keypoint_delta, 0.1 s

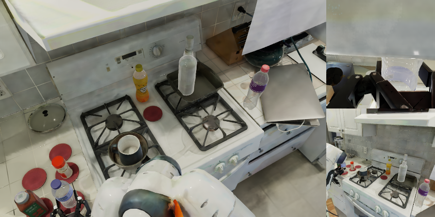R -342 883 293, -35 -32 88, -93 -1 -38, 55. Camera 959, 0 79 61, 100 0 0

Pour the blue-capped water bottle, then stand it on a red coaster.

R500499498461500485536501516
